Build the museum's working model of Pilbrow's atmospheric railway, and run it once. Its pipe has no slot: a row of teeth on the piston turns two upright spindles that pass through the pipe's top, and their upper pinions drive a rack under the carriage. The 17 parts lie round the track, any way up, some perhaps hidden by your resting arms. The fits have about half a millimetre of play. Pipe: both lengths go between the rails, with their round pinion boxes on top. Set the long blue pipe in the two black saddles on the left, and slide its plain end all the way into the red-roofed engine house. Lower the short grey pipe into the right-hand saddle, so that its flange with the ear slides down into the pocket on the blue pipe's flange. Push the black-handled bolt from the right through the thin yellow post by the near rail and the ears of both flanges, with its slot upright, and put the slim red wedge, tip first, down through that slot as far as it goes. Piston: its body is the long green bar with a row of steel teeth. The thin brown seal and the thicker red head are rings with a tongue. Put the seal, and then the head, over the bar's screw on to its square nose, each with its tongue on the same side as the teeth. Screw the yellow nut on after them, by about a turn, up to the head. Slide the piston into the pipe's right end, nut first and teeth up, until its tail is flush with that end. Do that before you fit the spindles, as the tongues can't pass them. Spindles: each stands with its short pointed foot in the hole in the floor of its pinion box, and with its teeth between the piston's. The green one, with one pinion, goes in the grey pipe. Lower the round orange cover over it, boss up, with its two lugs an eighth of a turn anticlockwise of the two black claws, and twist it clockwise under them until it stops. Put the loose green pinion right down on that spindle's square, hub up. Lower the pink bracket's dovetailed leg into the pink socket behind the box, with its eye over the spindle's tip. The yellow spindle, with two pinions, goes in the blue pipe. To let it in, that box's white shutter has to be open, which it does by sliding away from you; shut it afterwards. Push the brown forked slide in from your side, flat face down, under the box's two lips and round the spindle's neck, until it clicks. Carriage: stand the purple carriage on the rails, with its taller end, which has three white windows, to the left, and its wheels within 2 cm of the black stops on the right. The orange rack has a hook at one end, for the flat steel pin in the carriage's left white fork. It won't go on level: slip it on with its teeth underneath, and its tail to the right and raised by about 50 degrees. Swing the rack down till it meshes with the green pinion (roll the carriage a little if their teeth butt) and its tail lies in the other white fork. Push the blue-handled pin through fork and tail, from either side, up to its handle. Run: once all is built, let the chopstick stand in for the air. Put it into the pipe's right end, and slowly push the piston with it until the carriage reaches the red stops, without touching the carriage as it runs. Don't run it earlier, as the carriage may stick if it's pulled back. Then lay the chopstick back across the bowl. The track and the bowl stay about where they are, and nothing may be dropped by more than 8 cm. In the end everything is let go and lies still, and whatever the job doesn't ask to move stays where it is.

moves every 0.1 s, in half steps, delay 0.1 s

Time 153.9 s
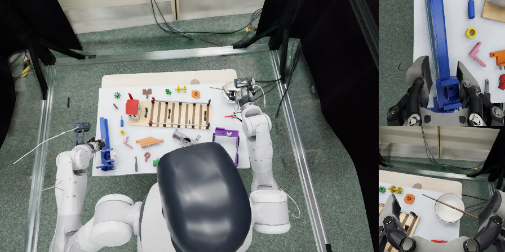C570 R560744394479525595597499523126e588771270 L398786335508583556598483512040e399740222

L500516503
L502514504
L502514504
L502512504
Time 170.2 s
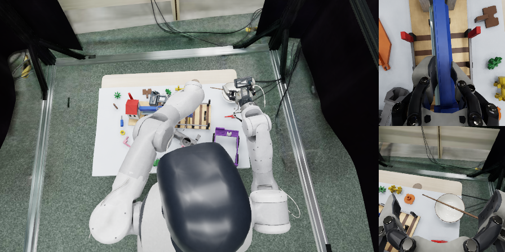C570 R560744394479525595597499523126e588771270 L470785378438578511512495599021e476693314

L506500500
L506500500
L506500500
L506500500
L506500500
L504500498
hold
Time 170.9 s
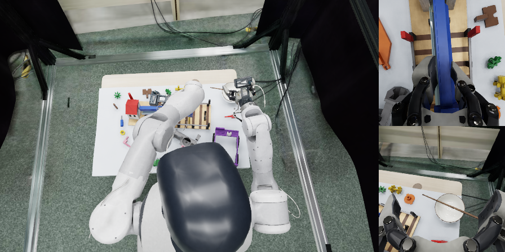C570 R560744394479525595597499523126e588771270 L470785378438578511512495599021e476694313

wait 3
L501500499498500511490
L501500499496500523490
L503506500497500516490
L504510498
L500504500
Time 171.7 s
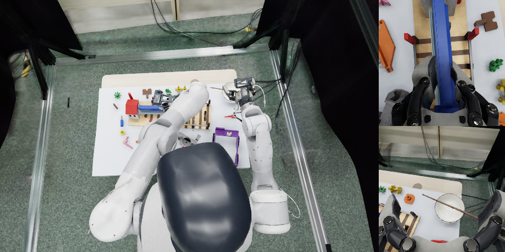C570 R560744394479525595597499523126e588771270 L470784378430571509512498599021e479703312

hold
L497502500
L497502500
hold
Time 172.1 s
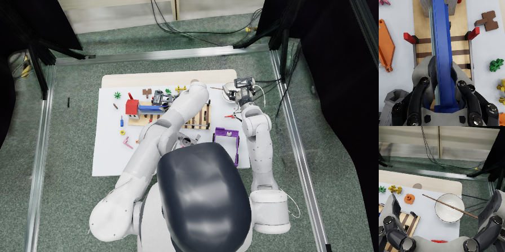C570 R560744394479525595597499523126e588771270 L471785378430571509512498599021e479704312

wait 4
L497502500
L497504500501502501490
L497508500
L499510499
L501514499
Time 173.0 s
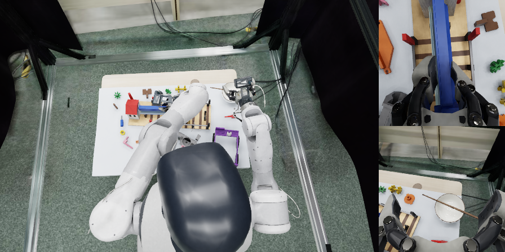C570 R560744394479525595597499523126e588771270 L470786378430571510512498599021e478704312

L501516499
L501514499
L499512499500500503490
L497510500
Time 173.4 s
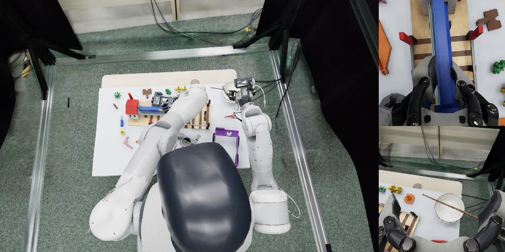C570 R560744394479525595597499523126e588771270 L469788379429570511513498599021e478708311

L500514497500498503490
L501510499500500506490e503544484
L509518492
L509520492497498500490
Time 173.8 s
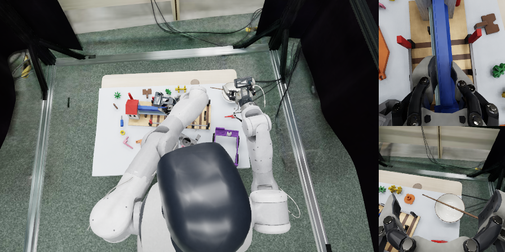C570 R560744394479525595597499523126e588771270 L468790379427567512513497599021e479715309

L504514493500500500490
L504512493
L504506496
L504506496
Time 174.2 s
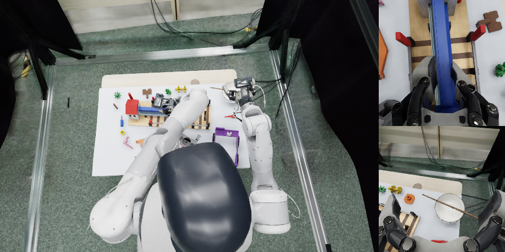C570 R560744394479525595597499523126e588771270 L469791379426567512513496599021e479717308

L504506496
L504506496
L504506496
L504506496
L500500500
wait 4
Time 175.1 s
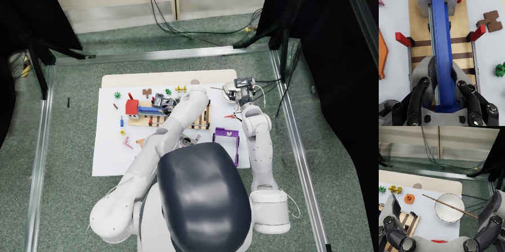C570 R560744394479525595597499523126e588771270 L468791379427567512513497599021e479717308

L501500499501500501514
L501500499501500501508
L500500500500500500506
L499496504
L499496504
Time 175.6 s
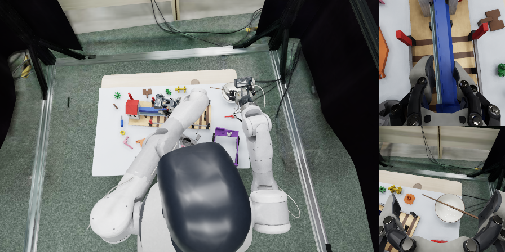C570 R560744394479525595597499523126e588771270 L469792378426567512513497599029e479717308

hold
hold
hold
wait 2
R500500500500500500460 L508486497504498498500
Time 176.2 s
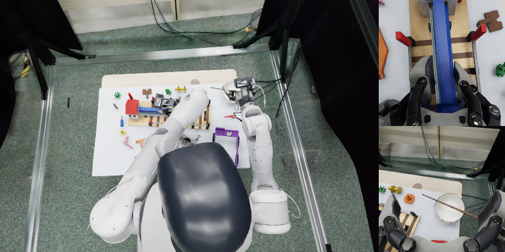C570 R560744394479525595597499523126e588771270 L469791378427567512513497599029e479716308

R500500500500500500460 L517474493508494497500
R500500500500500500460 L510472498517488493500
R500500500500500500460 L499480499528482490500
R500500500500500500460 L491484498529480488500e490424515
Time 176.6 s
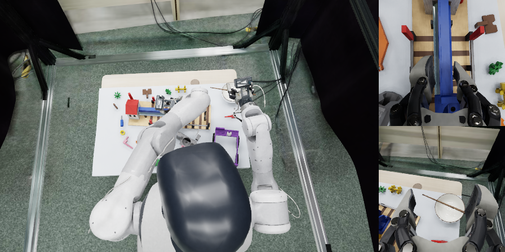C570 R560744394479525595597499523075e588771270 L471788377428568514505486599029e476707312

R500500500500500500460 L491484498526480489500e503430505
R500500500500500500460 L482476505529480494500
R500500500500500500461 L486480501529478491500
R500500500500500500476 L490486496526478489500
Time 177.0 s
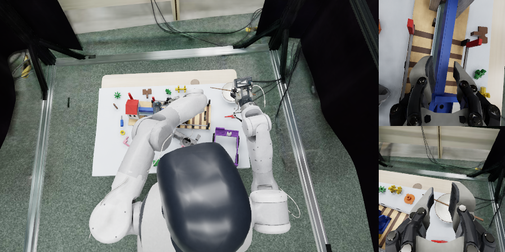C570 R560744394479525595597499523015e588771270 L469786377432572517487466593029e474694314

R500500500500500500494 L491488495525478487500
L491488495526476486500e492456501
L491486495526476486500e490458499
L487482499526478489500
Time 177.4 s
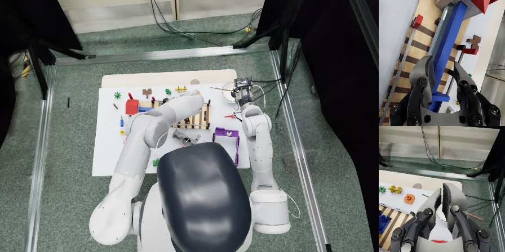C570 R560744394479525595597499523000e588771270 L468784376437575520467451581029e471686315

L490486496523476486500
L491488495523476486500
L491488498525476484500
R477520493490496496500 L493490496520480486500
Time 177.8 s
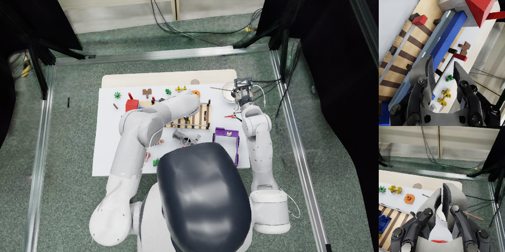C570 R560744394479525595597499523000e588771270 L466782376441577523449442563029e467680315

R455538484483490493500 L494490495518482486500
R448538483483488493500 L496492496515484489500e463490505
R448538483483488493500 L496492496515484489500e462494506
R445542483480488493500 L497498492513480485500
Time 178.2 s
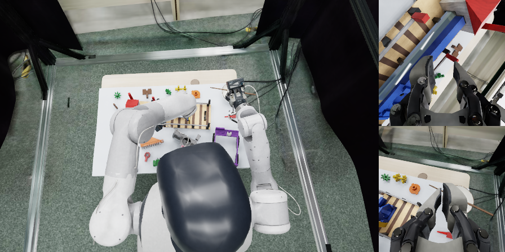C570 R553750392475535590596497528000e587771271 L465780376443578526438439549029e462677315

R448542486480488493500 L497498492512482487500
R448540486483488493500 L496492499515484489500
R445542483480488493500 L496492496515482489500
R448542483480488493500 L496492496513484488500
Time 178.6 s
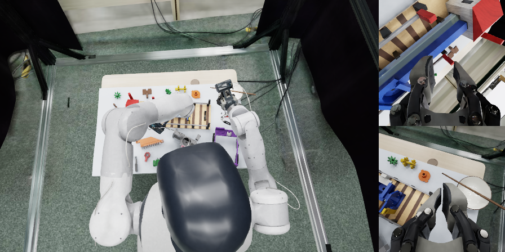C570 R542760388470550581593497537000e585770275 L463780375447580528426441532029e455675316

R448538486481488494500 L496492496513484488500
R445544483481486494500 L497492495515482486500
R447540482481486494500 L498492496512482487500
R448542483481486494500e499488528 L497494495512482487500e481488497
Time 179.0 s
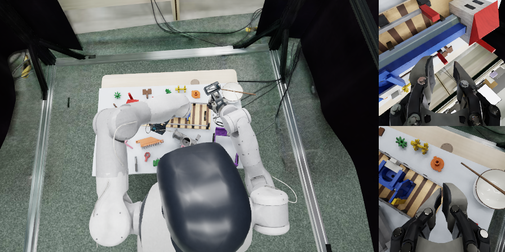C570 R531769384466563570589498545000e582769279 L462778374451582530418445515029e449674316

R445542483481486494500e499486531 L496496496515482486500e483488495
R452544484481488491500 L491490498514484491500
R450542485481488494500 L493492496511482488500
R447544482480486496500 L494492498512482487500
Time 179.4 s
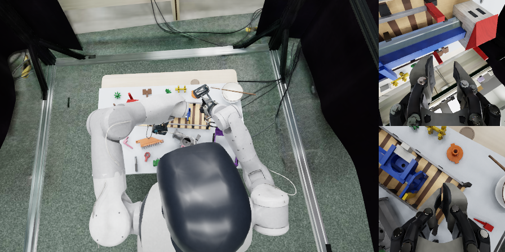C570 R521778381463573557585501553000e580767285 L462778373455584531412453499029e445672315

R452544484481486494500e495484533 L490488502514484491500e511468488
R457544486483486495500e502480534 L490488499515480489500e505470488
R467544489484488494500 L490488499516480488500
R477534493488492495500 L490490499512486489500
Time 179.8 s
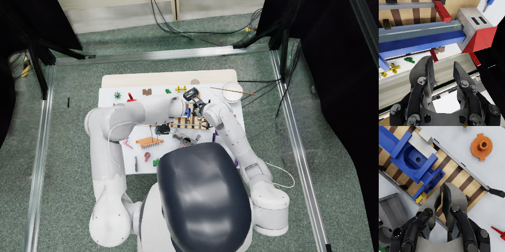C570 R512787377460581543579506561000e578764290 L461776373459585533409463482029e446667314

R487528497496496499500 L493492496511482488500
R494530498e517494505 L494490495512478484500e483486493
R497528497e524492506 L494490500511486488500
R503514500 L490490499512482487500
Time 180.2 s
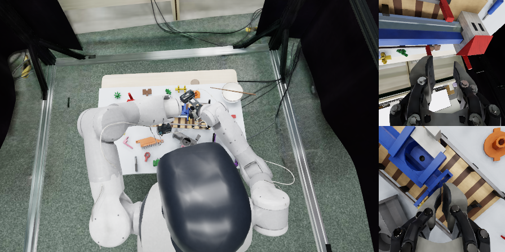C570 R509793376460583539577508563000e578763291 L459775372462586535409474467029e442665312

L494492495514474481500e485482490
L494492492513472479500e495474488
Re516490509 L487486499516474482500
Re521488513 L487486499517474481500
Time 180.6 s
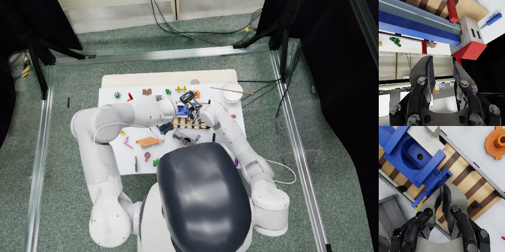C570 R509794376460583539577508563000e580763292 L458774372467587538415490448029e438662311

R503500503 L490490494513472479500e488478487
R501500501 L494490495513472479500e491478486
L487486499514474481500
L491492498508486488500
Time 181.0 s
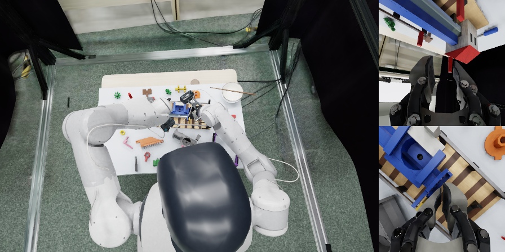C570 R509794376460583539577507563000e582761294 L456772371473587541427509432029e435660308

Re510492506 L497496497
Re510492506
hold
hold
